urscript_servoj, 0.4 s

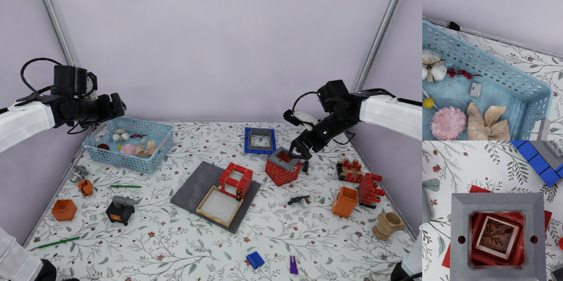R joints 14 102 85 -47 -16 -29, 402 -250 162, 34 36 -87, 73 -69 0, 94. L joints -7 89 75 -21 1 -21, 459 343 259, 82 -11 -57, 8 -95 30, 94. Camera -184 17 678, 77 1 -64, 1 -100 -1
servoj([0.2437, 1.7871, 1.4774, -0.8246, -0.2757, -0.5050]) # right
rq_move(0) # right
servoj([-0.1205, 1.5593, 1.3090, -0.3707, 0.0175, -0.3674]) # left
rq_move(0) # left

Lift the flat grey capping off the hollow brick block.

servoj([0.2484, 1.8094, 1.4684, -0.7787, -0.2734, -0.4907]) # right
